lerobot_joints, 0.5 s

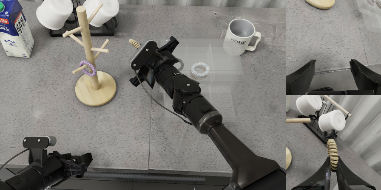R joints 27 107 -85 -77 -1 48, 498 -11 164, 83 48 -30, 56 -67 48, 10. L joints -34 51 -29 -7 23 -32, 218 141 71, 61 -43 -66, -10 -87 48, 55. Camera -7 -33 793, 50 2 -87, 4 -100 0
{"right_j1.pos": 26.9, "right_j2.pos": 106.9, "right_j3.pos": -85.2, "right_j4.pos": -77.5, "right_j5.pos": -0.8, "right_j6.pos": 48.1, "right_grip.pos": 10, "left_j1.pos": -34.5, "left_j2.pos": 51.0, "left_j3.pos": -29.4, "left_j4.pos": -6.8, "left_j5.pos": 23.0, "left_j6.pos": -31.5, "left_grip.pos": 56}

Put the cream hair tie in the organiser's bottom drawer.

{"right_j1.pos": 29.9, "right_j2.pos": 99.1, "right_j3.pos": -85.8, "right_j4.pos": -42.9, "right_j5.pos": 28.2, "right_j6.pos": -5.3, "right_grip.pos": 3, "left_j1.pos": -34.4, "left_j2.pos": 54.2, "left_j3.pos": -29.3, "left_j4.pos": -8.0, "left_j5.pos": 23.1, "left_j6.pos": -30.8, "left_grip.pos": 57}
